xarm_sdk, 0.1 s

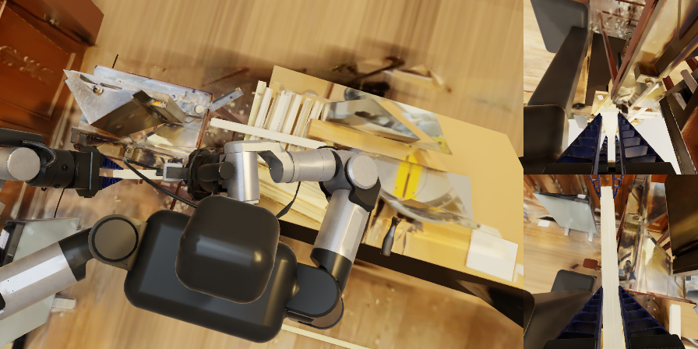R 175 152 238, -15 59 -79, 97 24 0, 24. L 132 317 238, 12 -46 -88, 97 26 0, 24. Camera 153 -55 1312, 7 2 -100, 27 -96 0
right.set_servo_cartesian([174.7, 151.7, 238.1, -179.9, -37.6, 104.1])
right.set_gripper_position(194)
left.set_servo_cartesian([132.0, 317.0, 237.5, -179.9, 28.2, 104.8])
left.set_gripper_position(194)

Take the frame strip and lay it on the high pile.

right.set_servo_cartesian([173.8, 151.2, 238.2, -179.9, -37.6, 104.2])
right.set_gripper_position(0)
left.set_servo_cartesian([131.7, 316.8, 237.5, -179.9, 28.2, 105.2])
left.set_gripper_position(354)
